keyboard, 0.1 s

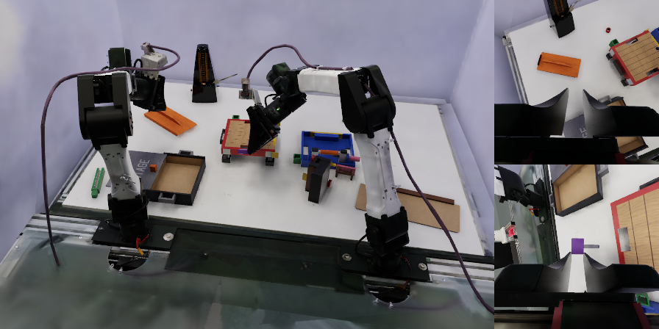R 16 746 985, -77 61 -19, 25 55 79, 25. L -257 700 1138, 44 51 74, 86 2 -52, 29. Camera 863, 0 63 77, 100 0 0

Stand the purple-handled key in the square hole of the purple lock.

R> d8 r2 w1 k3 x16 L> d12 f3 i2 e3
